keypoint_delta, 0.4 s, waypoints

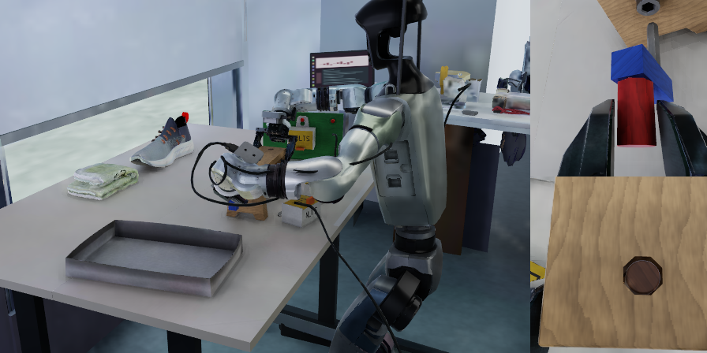R 14 460 1457, -20 75 -63, -95 -1 30, 73. L -78 450 1185, -6 58 81, 83 48 -28, 18. Camera 549, 0 33 94, 100 0 0

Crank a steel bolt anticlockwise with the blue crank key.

R503502502458502516536503494 L499495490486490506515507496
